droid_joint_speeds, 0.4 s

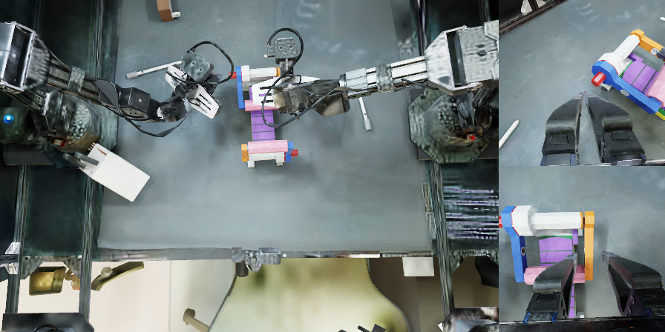R joints 2 17 9 -30 65 102, 75 -48 80, 45 3 -89, 7 -100 1, 33. L joints -6 1 52 95 41 -134, 113 112 72, 61 -55 -57, -68 -74 -1, 0. Camera -291 28 1039, 18 1 -98, -1 -100 -1

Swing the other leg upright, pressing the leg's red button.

[-0.03, 0.03, 0.03, -0.02, -0.06, 0.01, 0.46, 0.00, 0.00, 0.00, 0.00, 0.00, 0.00, 1.00]
